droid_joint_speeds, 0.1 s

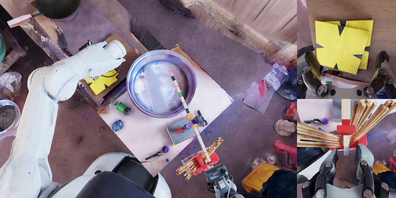R joints -37 14 20 -134 -21 -17 24, 307 -245 210, 40 54 -74, 82 -57 2, 36. L joints -8 -66 59 -53 -131 56 14, 472 419 52, -11 37 -92, 96 -19 -19, 115. Camera 236 -1 1176, 19 12 -97, 51 -86 0

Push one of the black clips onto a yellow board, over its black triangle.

[0.00, 0.00, 0.00, 0.00, 0.00, 0.00, 0.00, 0.70, 0.00, 0.00, 0.00, 0.00, 0.00, 0.00, 0.00, 0.04]
